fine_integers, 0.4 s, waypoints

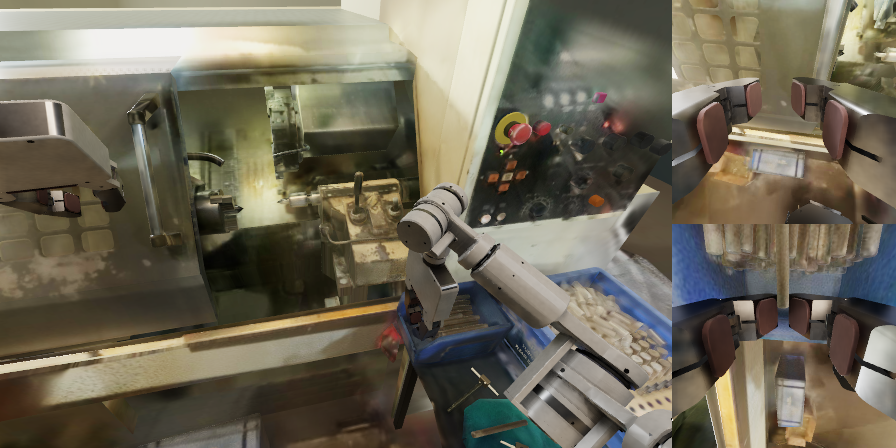R 585 -221 56, 10 -5 -99, -98 -20 -9, 18. L 506 409 506, 63 30 -72, 35 -93 -8, 44. Base. Camera 58 1 806, 80 0 -60, 0 -100 0
58454,-22112,5560,-24074,19699,-1705,1755,50577,40881,50602,-26962,-4460,-10653,4383,0,0,0

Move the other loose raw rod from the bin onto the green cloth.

58096,-21726,5504,-24255,19735,-1451,3127,50576,40883,50617,-26962,-4473,-10679,4326,0,2,-2
